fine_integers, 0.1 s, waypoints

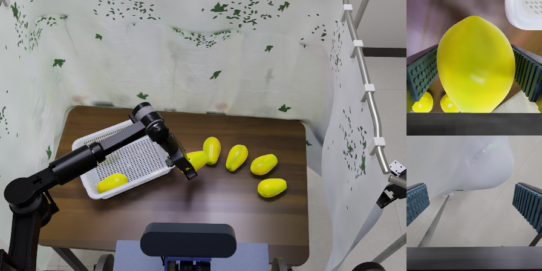R 299 -502 435, 30 -2 -95, 60 -78 20, 84. L 513 39 136, 22 -20 -95, 88 47 11, 66. Camera -182 -27 1434, 53 1 -85, 2 -100 0
29912,-50155,43466,28221,9984,4202,8440,51258,3886,13633,14828,24231,-831,6592

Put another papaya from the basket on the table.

29901,-50140,43482,28205,10000,4185,8440,49611,-1944,11713,14763,24099,-1616,5952
